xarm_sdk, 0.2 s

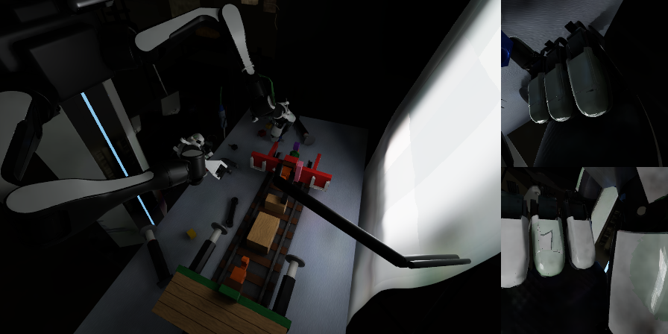R 213 81 87, -22 -14 -97, 73 -68 -7, 20, tips 40 91 66, 40 46 71, 23 74 8, 39 72 -5, 53 72 -17. L 350 432 30, 31 -17 -94, 17 98 -12, 22, tips 31 -97 71, 31 -48 73, 20 -74 9, 32 -73 -5, 47 -73 -20. Camera 619 -317 679, -32 60 -73, 88 47 0
right.set_servo_cartesian([213.2, 81.3, 86.8, -176.1, 14.6, 47.7])
right.set_gripper_position(175)
right.move_thumb(39.6, 90.5, 66.2)
right.move_index(39.8, 45.6, 71.5)
right.move_middle(23.3, 73.7, 8.2)
right.move_ring(38.7, 71.8, -4.9)
right.move_little(52.8, 72.4, -16.6)
left.set_servo_cartesian([350.2, 432.1, 30.0, -172.5, 19.1, 172.8])
left.set_gripper_position(197)
left.move_thumb(31.1, -96.9, 70.7)
left.move_index(30.9, -48.0, 73.1)
left.move_middle(19.5, -73.9, 8.9)
left.move_ring(32.0, -72.9, -4.8)
left.move_little(47.4, -72.7, -19.9)

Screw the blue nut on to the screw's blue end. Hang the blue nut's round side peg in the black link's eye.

right.set_servo_cartesian([217.2, 93.2, 122.3, -173.9, 13.6, 42.5])
right.set_gripper_position(0)
right.move_ring(38.6, 71.8, -5.0)
left.set_servo_cartesian([340.3, 433.7, 33.5, -169.5, 19.3, 179.0])
left.set_gripper_position(0)
left.move_little(47.3, -72.7, -19.9)
